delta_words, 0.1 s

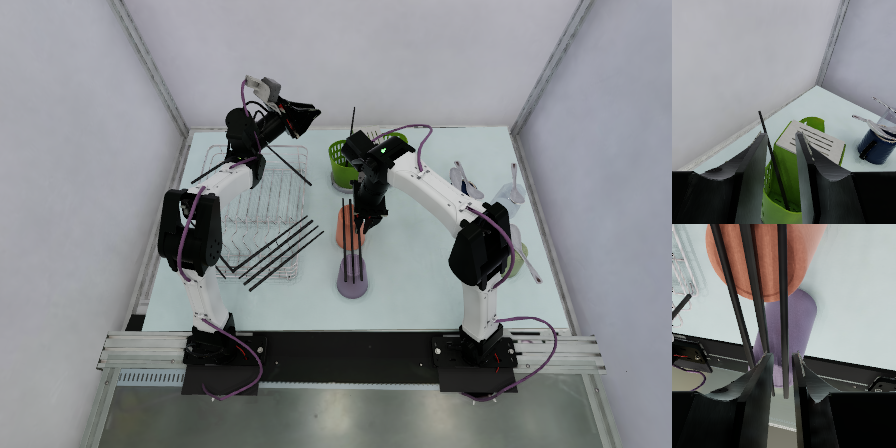R 43 797 457, -21 98 5, 98 21 2, 14. L -75 649 712, 76 -21 62, 60 -17 -78, 22. Camera 960, -2 86 50, 100 2 0

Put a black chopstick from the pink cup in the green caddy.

R left 1 down 1 near 2 ccw 1 close 1 L open 1
